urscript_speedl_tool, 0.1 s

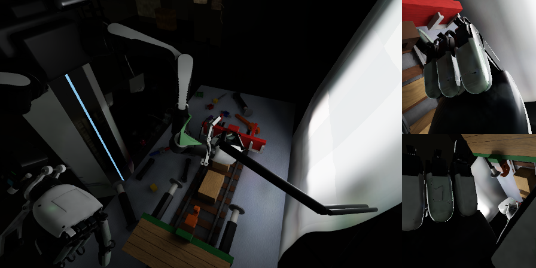R -250 449 88, 18 98 -9, -91 20 35, 95, tips 35 127 69, 35 6 77, 23 74 8, 39 72 -5, 53 72 -17. L 112 562 495, 19 70 69, 90 15 -40, 40, tips 30 -105 73, 31 -39 76, 20 -74 9, 32 -73 -5, 47 -73 -20. Camera 679, 0 73 68, 100 0 0

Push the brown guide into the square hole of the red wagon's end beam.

speedl(in_tool([0.000, 0.000, 0.000, 0.00, 0.00, 0.00]), a=5) # right
rq_move(0) # right
set_thumb([0.000, 0.000, 0.000]) # right
set_index([0.000, 0.000, 0.000]) # right
set_middle([0.000, 0.000, 0.000]) # right
set_ring([0.000, 0.000, 0.000]) # right
set_little([0.000, 0.000, 0.000]) # right
speedl(in_tool([0.016, 0.000, 0.014, 0.00, 0.00, 0.00]), a=5) # left
rq_move(255) # left
set_thumb([0.000, 0.000, 0.000]) # left
set_index([0.000, 0.000, 0.000]) # left
set_middle([0.000, 0.000, 0.000]) # left
set_ring([0.000, 0.000, 0.000]) # left
set_little([0.000, 0.000, 0.000]) # left
